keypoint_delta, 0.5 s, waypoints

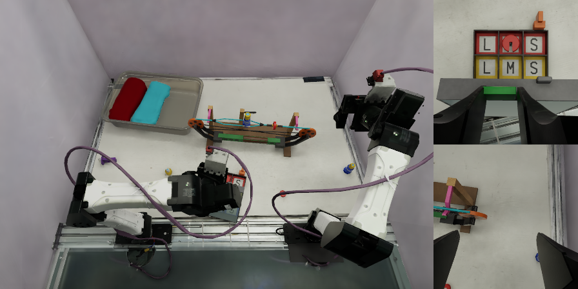R 405 621 464, -1 51 86, 100 1 1, 82. L -21 735 296, 19 61 77, 97 0 -24, 32. Camera 944, -2 86 51, 100 2 0

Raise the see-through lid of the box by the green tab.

R499501500501499500501499500 L486495438490519487498520483
